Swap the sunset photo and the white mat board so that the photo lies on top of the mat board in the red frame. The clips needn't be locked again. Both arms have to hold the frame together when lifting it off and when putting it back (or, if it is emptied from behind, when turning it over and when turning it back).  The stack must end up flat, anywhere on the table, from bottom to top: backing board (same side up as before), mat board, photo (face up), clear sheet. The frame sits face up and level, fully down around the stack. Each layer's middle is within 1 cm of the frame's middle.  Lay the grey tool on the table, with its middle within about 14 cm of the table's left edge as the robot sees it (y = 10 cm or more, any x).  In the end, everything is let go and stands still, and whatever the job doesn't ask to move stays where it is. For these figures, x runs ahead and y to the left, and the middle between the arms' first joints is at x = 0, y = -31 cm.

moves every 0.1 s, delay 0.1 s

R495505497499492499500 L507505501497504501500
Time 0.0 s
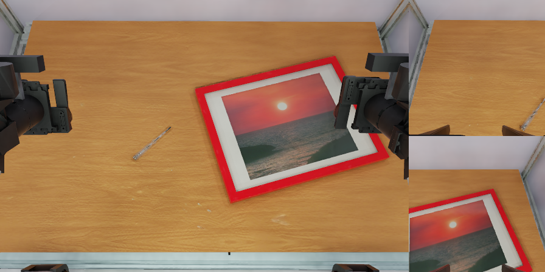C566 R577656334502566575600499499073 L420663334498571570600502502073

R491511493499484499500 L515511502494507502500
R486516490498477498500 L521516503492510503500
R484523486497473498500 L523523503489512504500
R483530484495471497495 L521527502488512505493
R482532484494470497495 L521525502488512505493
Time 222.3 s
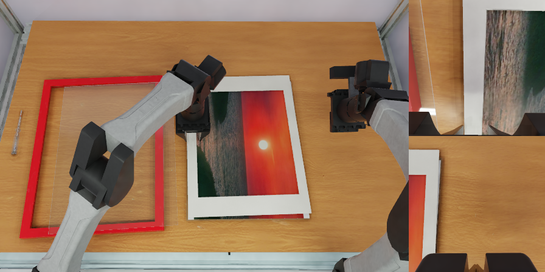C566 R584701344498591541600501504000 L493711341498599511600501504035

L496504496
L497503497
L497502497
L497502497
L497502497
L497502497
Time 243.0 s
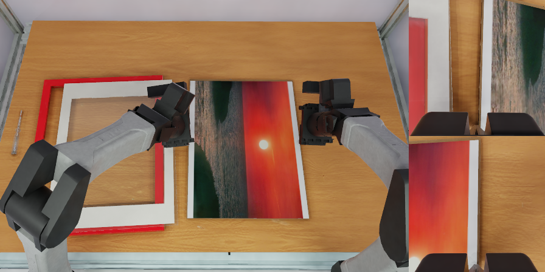C566 R565711340489591541599511501000 L489712339522589541597475502000

L495503498
L495503498
L496503498
L496503498
L496503498
L497502498
L497502499
L497502499
L498502499
L498502500
L498502500
L498501500
L498501500
L498501500
L498501500
L498501500
L498501500
L498501500
R503500501 L498502500
R506500501500501500500 L498502500
R506500502 L498502500
R505499502 L498502500
R505499502 L498502500
R505499502 L498502500
R505499502 L498502500
R505499502 L498502500
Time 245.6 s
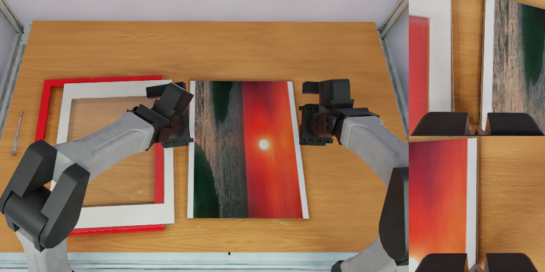C566 R566711340490591541599511501000 L489712339522589541597475503000

R503499502 L498502500
R501498501 L498503500
R501498501 L498502500
R501498501 L498502500
R501498501 L498502500
R500498501 L498502500
R500498501 L498502500
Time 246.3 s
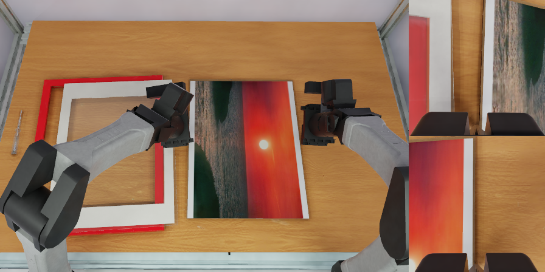C566 R567711340490591541599511500000 L489712339522589541597475503000

R499498501 L498502500
R499498501 L498502500
R499498501 L498502500
R499498501 L498502500
R499499501 L498502500
R498498501 L498502500
R497498501 L498502500
R497499501 L498502500
R498500501 L498503500
R498502501 L498504500
R498504501 L498505500
R498505501 L498505499
R498506500 L497505499
R498506498 L497505499
R498506497 L497505499
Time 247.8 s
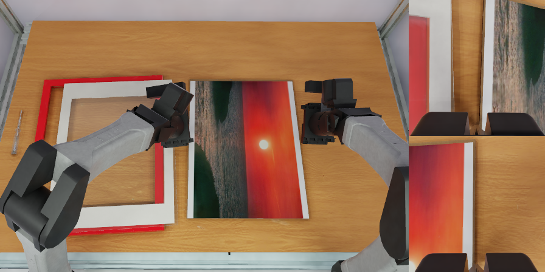C566 R567711341490590542599511500000 L489712339522589541597475503000

R498506497 L497505499
R498506497 L498505499
R498506497 L497505499
R498505496 L497505499
R498504496 L497505499
R498503496 L498505499
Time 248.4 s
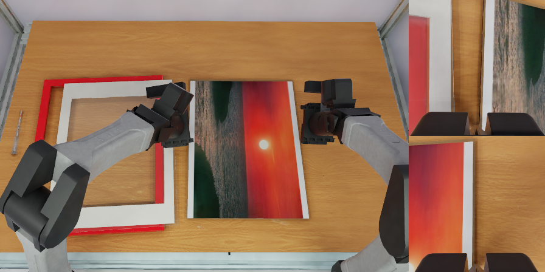C566 R567712341490590542599511500000 L489712339522589541597475503000

R498503496 L497505499
R499503496 L497505499
R500502497 L498505499
R500502497 L497505499
R500502497 L497505499
R500502497 L498505499
R500502497 L497505499
R500502497 L497505499
R500502497 L497505499
R500502497 L497505499
R500502497 L497505499
R500502497 L497505499
R500501498 L497501502502501502500
R500501498 L496498505503502502500
R500501498 L496497505502502500500
R500501498 L498496506501502498500
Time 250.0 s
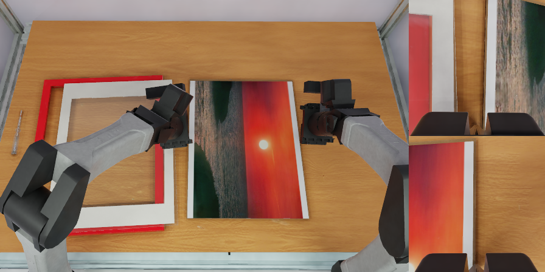C566 R567712341490590542599511500000 L488713339521589541597476502000

R500501498 L498497506500501497500
R500501498 L498499506499501496500
R498501498 L499499506
R496500497 L500498505
R494500497 L500498505
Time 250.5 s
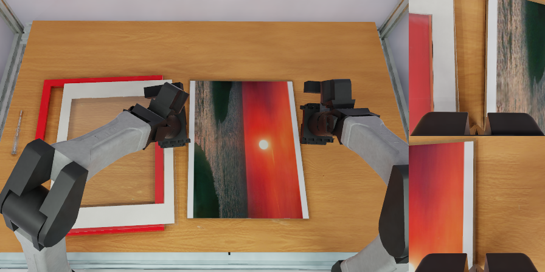C566 R567712341490590542599511500000 L487713339524589539597474501000

R493501497499500501500 L500498506
R491500497 L502498505
R489500497499499503500 L503498505
R488500497499499504500 L506497505502500498500
R487500497499498504500 L507496505502500498500
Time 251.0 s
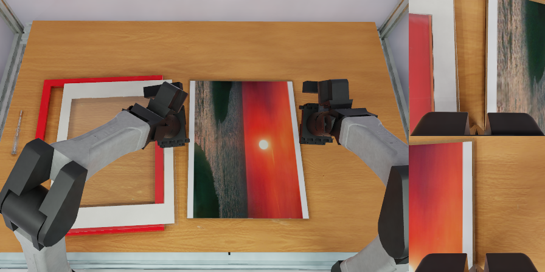C566 R567712341493590542600508499000 L487713339524589538596473500000

R487500497499498505500 L507496505502500498500
R487500497499498505500 L508496504502500498500
R487500497499498505500 L508496504502500498500
R488500497499498505500 L508496505502500498500
R488500497499498505500 L508496505502500498500
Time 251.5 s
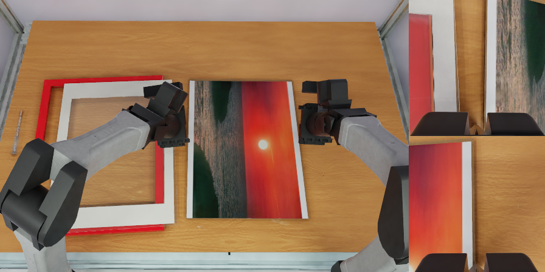C566 R566712341493590542600508498000 L487713339524589538596473500000

R488500497499497505500 L508496505502500498500
R488500497499497505500 L507496504502500498500
R489500497499497504500 L507496504502500498500
R491500498499498504500 L507496504502500498500
R494500499499499503500 L507496504502500498500
R495500499500499502496 L507496504502500498500
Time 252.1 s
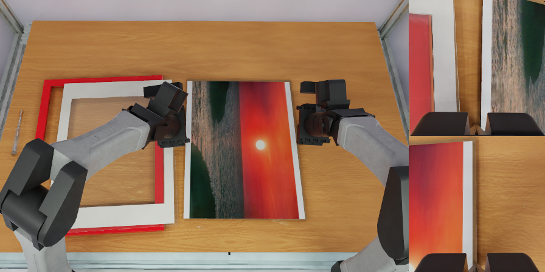C566 R564712341491590542599510499000 L487713339524589538596473500000

R496500499 L507496504502500498500
R496500499 L507496504502500498500
R496500499 L507496504502500498500
R496500499 L507496504502500498500
R496500499 L507496504502500498500
R496500499 L507496504502500498500
R496500499 L507496504502500498500
R496500499 L507497504502500498500
R496500499 L507496504502500498500
R493499499500498503499 L509496502501501497500
R490499500500498504499 L511495499500502496500
R489498500500498506499 L512494499500502495500
R488498499500498507499 L513494499501502495500
R488496500500498510499 L513492500500502494500
R488494501500498512500 L513490501500502492500
R487492501501498515500 L513488501500502491500
R487489502501498516500 L514486501500502490500
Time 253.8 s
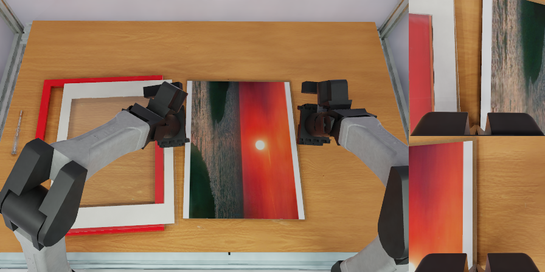C566 R564712340488590541599514499000 L487713339525589538596473501000

R488488503502498516500 L515484501500502490500
R489485504503498516500 L516482501500502489500
R490484505503498516500 L517480500500502489500
R492482507504499514500 L519478499500503488500
R496483509504500511500 L520479498500503487500
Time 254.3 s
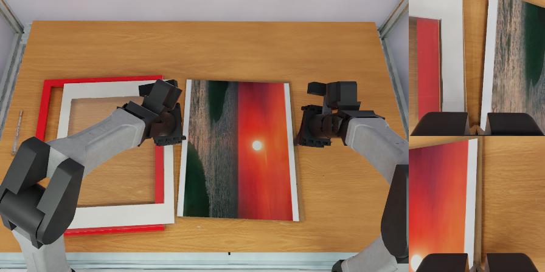C566 R562711339474588540596528500000 L485713340526589537596471502000

R498484509504500509500 L520479497499503487500
R500486509504501506500 L519481496499503488500
R502488509504501503500 L518483496499503490500
R503489509504501502500 L518483495500503491500
R503489509504501502500 L519483495500503491500
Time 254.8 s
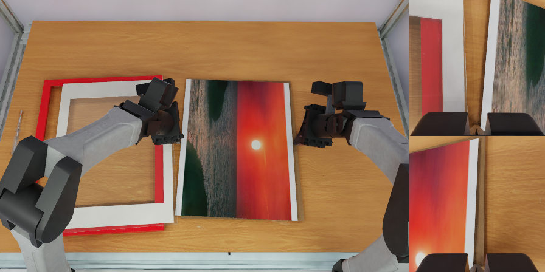C566 R561710339469586540594534500000 L484713341528589537595469503000

R503489509504501502500 L519483495500503491500
R503489509504501502500 L519483495500503491500
R503489509504501502500 L519483495500503491500
R503489509504501501500 L519483495500503491500
R503489509504501501500 L517483496500503491500
R503490508504501500500 L515483498500502492500
R501490508504500500500 L514484499501501493500
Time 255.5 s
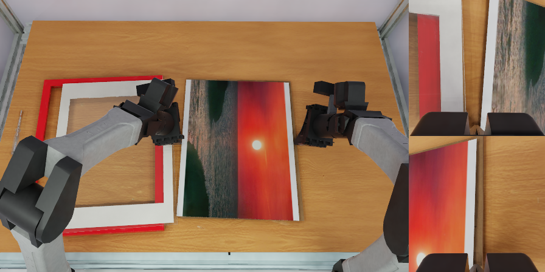C566 R562710339468586540593535499000 L485713340530589535594467503000

R499490508504500500500 L512485500502501494500
R498490507504499500500 L510487501502501495500
R497491507503499501500 L508491500501501496500
R496493505503499501500 L507496499
R495496502 L506498499
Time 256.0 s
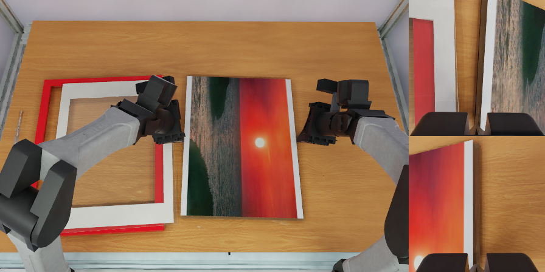C566 R563709341470585542594534498000 L487709340533587536593463503000

R495498500 L505499499
R495500498 L505499500
R495501498 L504499500
R495501498 L504499500
R495501498 L504499500
R495501498 L504499500
R495501498 L504499500
R495501498 L504499500
R495501498 L504499500
R495501498 L504499500
R495501498 L504499500
R491494498500498504500 L508490500500502497500
R487487499500497505500 L512481500501502495500
R487474499500497505500 L511467500501502495500
R487463499501497505500 L510454501502502495500
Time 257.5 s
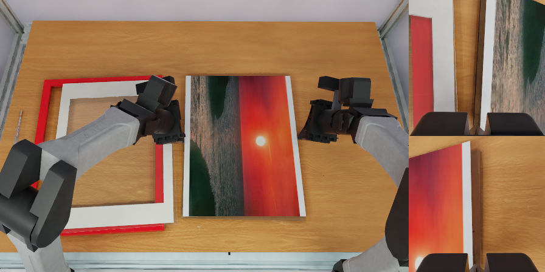C566 R564706341470585543594534499000 L487709339534587535593463503000

R479466500500497505500 L503452505503501495500
R472473499499497504500 L495458507503501496500
R462486495496497504500 L485470505501500496500
R457494491494497504500 L479480504500501497500
R451498491495498504500 L473485501501502497500
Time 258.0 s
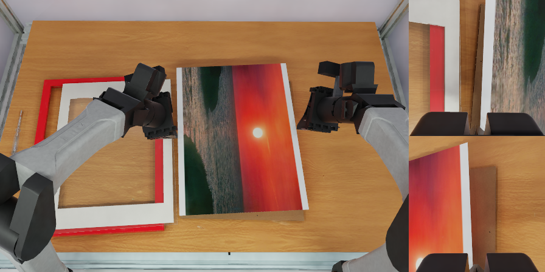C566 R558694343469584544594534501000 L482697338535588534592461506000

R447499491496498505500 L469490496501503497500
R452501492496499505500 L475496492500504498500
R451501494497500505500 L474502488498505498500
R449501496497500505500 L472507485497505498500
R452501497498500505500 L475507485497505498500
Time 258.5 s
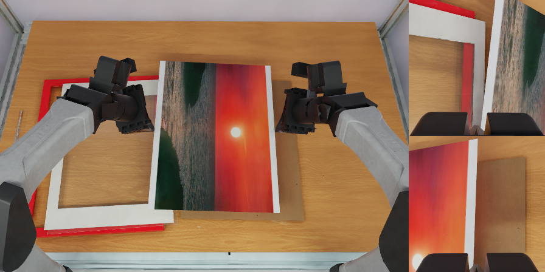C566 R544694341469585542594533503000 L467693340534586538591460508000

R450502498498500505500 L473506485497505498500
R449505498497500504500 L472506484497506498500
R453506498496500504500 L476506484496506498500
R451507498497500504500 L475507483496506498500
R449507498497500504500 L473507482496506497500
